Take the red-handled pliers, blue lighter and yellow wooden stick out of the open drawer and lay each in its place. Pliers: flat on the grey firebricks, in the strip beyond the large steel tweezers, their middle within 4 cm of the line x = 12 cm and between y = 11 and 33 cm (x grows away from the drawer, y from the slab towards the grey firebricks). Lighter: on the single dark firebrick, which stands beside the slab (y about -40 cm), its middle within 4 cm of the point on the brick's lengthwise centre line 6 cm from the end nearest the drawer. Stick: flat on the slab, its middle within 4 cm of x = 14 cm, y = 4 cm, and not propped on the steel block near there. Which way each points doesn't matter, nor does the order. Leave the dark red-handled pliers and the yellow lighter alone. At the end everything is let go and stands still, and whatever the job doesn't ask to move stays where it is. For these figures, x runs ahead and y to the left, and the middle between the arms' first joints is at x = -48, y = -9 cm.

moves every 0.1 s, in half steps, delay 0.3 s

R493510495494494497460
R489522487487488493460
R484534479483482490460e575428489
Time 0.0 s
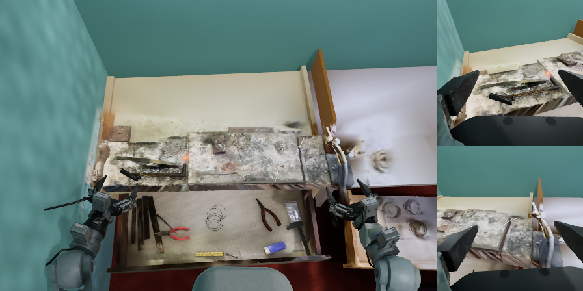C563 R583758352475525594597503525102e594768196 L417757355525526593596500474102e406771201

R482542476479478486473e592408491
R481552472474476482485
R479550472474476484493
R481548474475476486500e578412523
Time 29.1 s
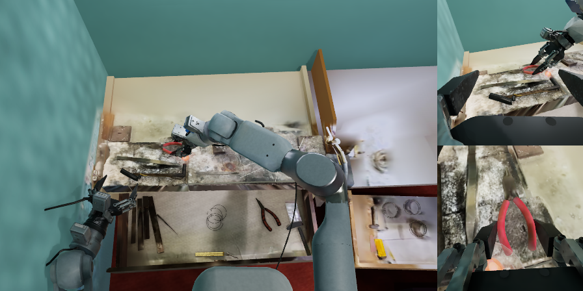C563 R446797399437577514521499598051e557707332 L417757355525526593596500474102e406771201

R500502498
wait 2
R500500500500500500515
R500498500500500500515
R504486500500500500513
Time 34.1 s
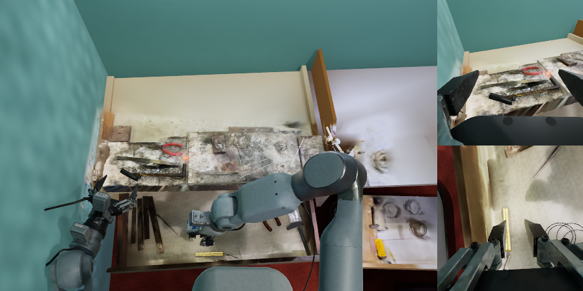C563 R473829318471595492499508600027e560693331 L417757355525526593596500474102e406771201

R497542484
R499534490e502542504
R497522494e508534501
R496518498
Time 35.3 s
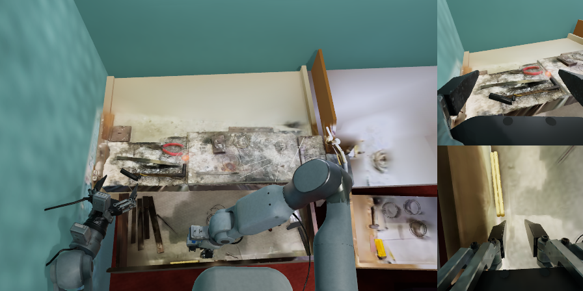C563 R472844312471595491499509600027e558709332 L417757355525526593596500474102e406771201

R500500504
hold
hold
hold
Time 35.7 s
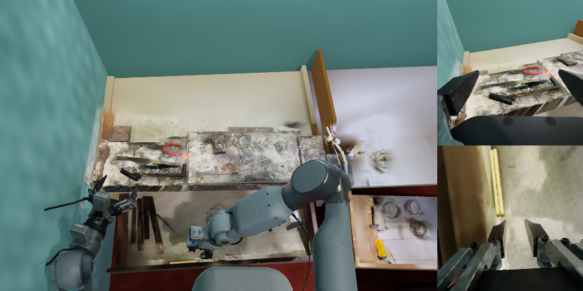C563 R472845312471595491499509600027e557710332 L417757355525526593596500474102e406771201

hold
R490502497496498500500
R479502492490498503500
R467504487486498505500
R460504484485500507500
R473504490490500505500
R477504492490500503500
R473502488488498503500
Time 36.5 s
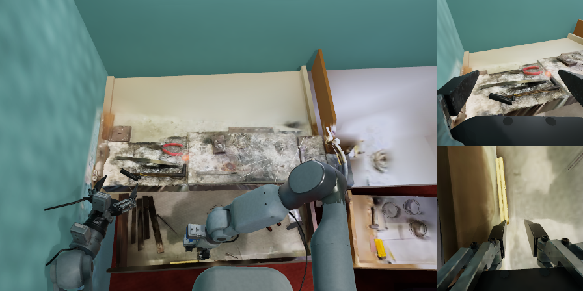C563 R466845310469593483497517598027e555712332 L417757355525526593596500474102e406771201

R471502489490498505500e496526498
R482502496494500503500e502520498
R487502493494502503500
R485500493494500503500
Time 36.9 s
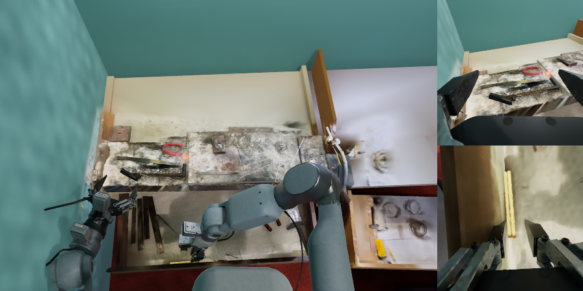C563 R462846308467591476495523597027e553715332 L417757355525526593596500474102e406771201

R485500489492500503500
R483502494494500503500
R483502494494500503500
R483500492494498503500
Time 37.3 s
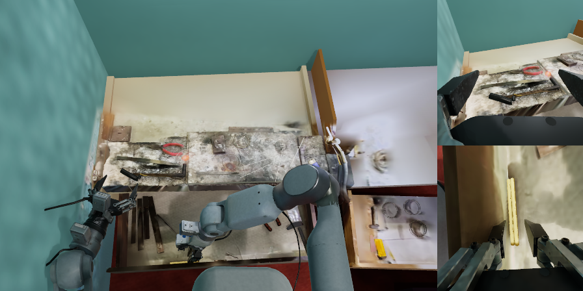C563 R459846306465590473495527596027e553718332 L417757355525526593596500474102e406771201

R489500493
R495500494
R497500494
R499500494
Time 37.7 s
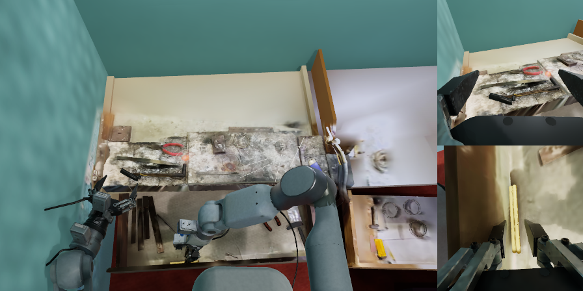C563 R457846306464589470495530595027e552719332 L417757355525526593596500474102e406771201

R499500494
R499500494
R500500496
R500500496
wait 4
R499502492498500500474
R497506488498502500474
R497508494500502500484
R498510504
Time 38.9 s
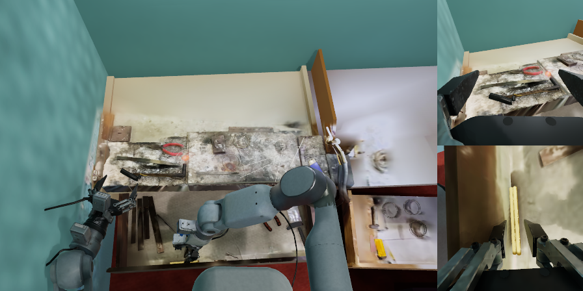C563 R457846305464588469494531595016e552720332 L417757355525526593596500474102e406771201

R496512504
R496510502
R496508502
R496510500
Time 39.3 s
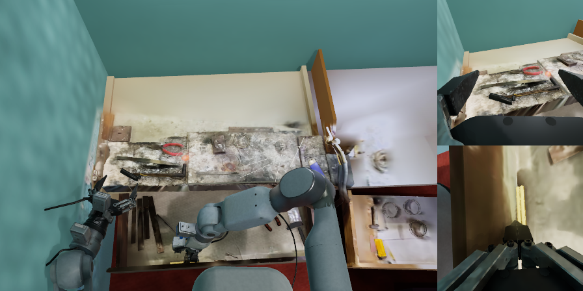C563 R456848303464588469495531595000e552722331 L417757355525526593596500474102e406771201

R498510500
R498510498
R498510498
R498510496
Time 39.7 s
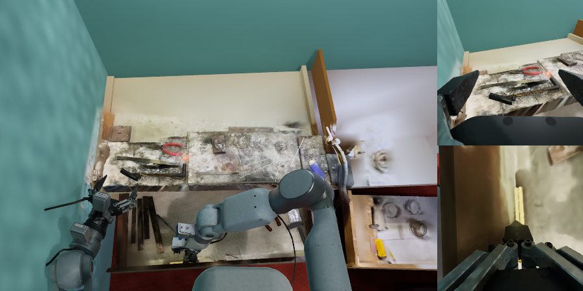C563 R455850303464588469495531595000e552724331 L417757355525526593596500474102e406771201

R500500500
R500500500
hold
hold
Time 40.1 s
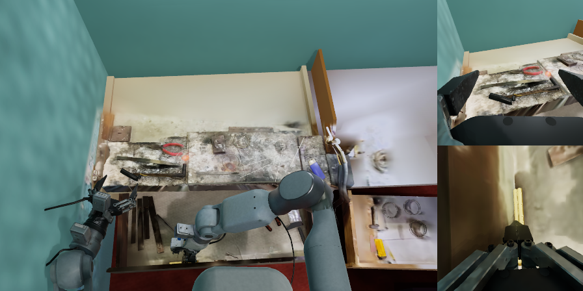C563 R454850303463588470495531595000e552726331 L417757355525526593596500474102e406771201

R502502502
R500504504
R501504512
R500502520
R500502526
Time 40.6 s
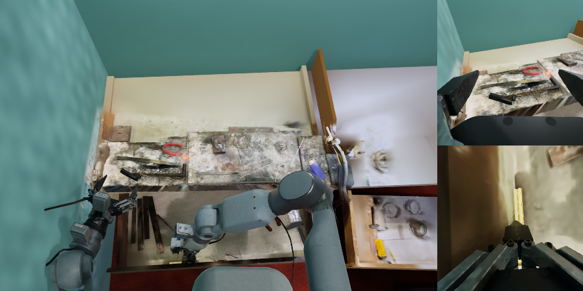C563 R454850303464588469495531595000e552726331 L417757355525526593596500474102e406771201

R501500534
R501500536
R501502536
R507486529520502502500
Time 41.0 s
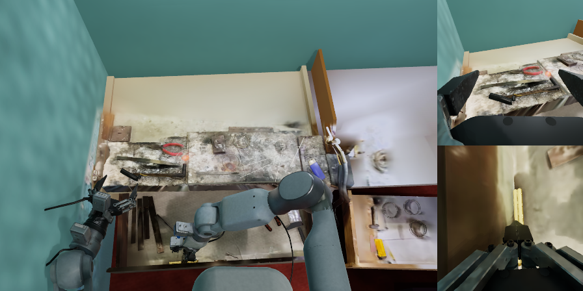C563 R454850304464587467494533594000e552727331 L417757355525526593596500474102e406771201

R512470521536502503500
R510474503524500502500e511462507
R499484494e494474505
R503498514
